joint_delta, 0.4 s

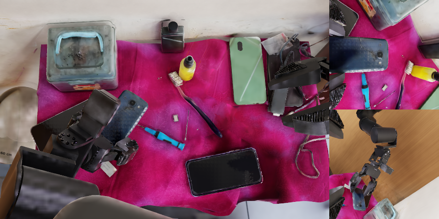R joints -16 -50 17 -102 -43 46 84, 325 -145 294, -26 94 -20, 77 7 -64, 82. L joints 18 6 -19 -129 -36 72 -38, 311 126 54, 42 -23 -88, -51 -86 -1, 66. Camera 157 7 912, 23 2 -97, 7 -100 0

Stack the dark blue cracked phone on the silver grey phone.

L534499493463364510371485
